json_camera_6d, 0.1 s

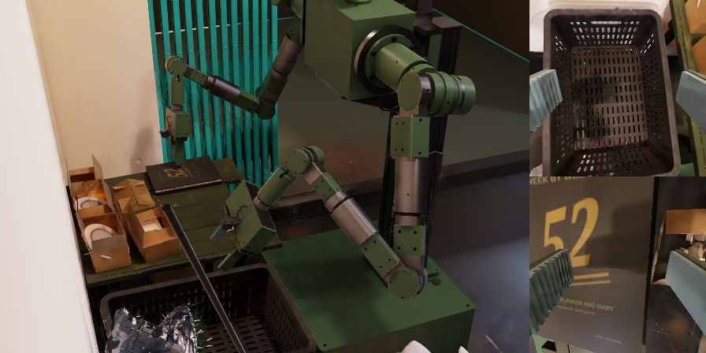R -277 -60 2191, -4 97 25, -32 -25 91, 71. L -99 168 1568, -59 70 40, -27 -64 72, 86. Base. Camera 1128, 0 -86 -52
{"right": {"position": [-0.277, -0.060, 2.191], "rotation": [-0.947, 0.038, -0.320, -0.319, -0.250, 0.914], "gripper": 0.071}, "left": {"position": [-0.099, 0.168, 1.568], "rotation": [-0.762, -0.318, -0.564, -0.270, -0.636, 0.723], "gripper": 0.086}, "base": [0.000, 0.000, 0.000]}

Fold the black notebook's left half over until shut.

{"right": {"position": [-0.273, -0.065, 2.190], "rotation": [-0.947, 0.052, -0.318, -0.321, -0.249, 0.914], "gripper": 0.070}, "left": {"position": [-0.099, 0.168, 1.568], "rotation": [-0.762, -0.318, -0.564, -0.270, -0.636, 0.723], "gripper": 0.086}, "base": [0.000, 0.000, 0.000]}
